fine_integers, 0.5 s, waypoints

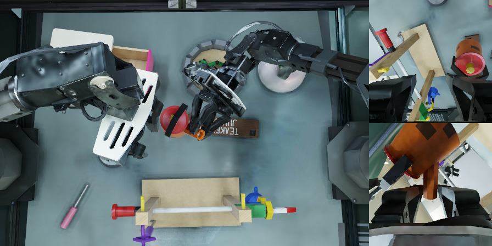R 61 -34 195, -82 57 -5, -35 -57 -74, 21. L 39 59 287, -31 -12 -94, 90 -35 -25, 41. Camera 2 -8 858, 12 0 -99, -1 -100 0
6142,-3408,19544,-17744,-2039,12733,2107,3939,5920,28714,-24601,-17455,4992,4126

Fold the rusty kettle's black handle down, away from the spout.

6114,-3401,19547,-17747,-2042,12747,0,7150,1617,29273,-27128,-16479,3333,4220
